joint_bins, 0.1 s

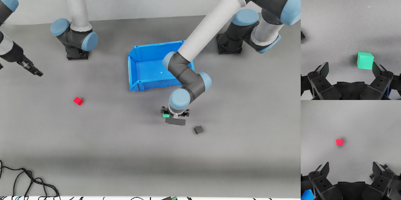R joints -204 -117 115 -89 -89 18, 331 -521 341, 2 1 -100, -67 -74 -2, 85. L joints -231 -60 96 -125 -90 -43, 499 122 90, -1 1 -100, -14 -99 -1, 85. Camera 698 39 961, -31 -5 -95, 1 100 -6

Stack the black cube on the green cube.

128 128 128 128 128 128 255 136 126 129 129 128 117 255
